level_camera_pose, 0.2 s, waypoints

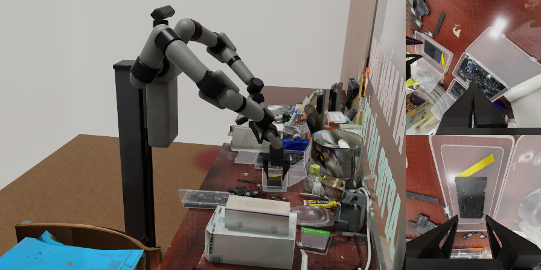R 285 783 1656, 1 100 1, 99 0 -12, 55. L 253 725 1905, 2 93 -38, -35 36 87, 0. Base. Camera 824, 0 34 94, 100 0 0
R571696664501600501599500488055 L563681726502593462465536587000 B500500500

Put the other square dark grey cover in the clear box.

R569691663502600500600498494055
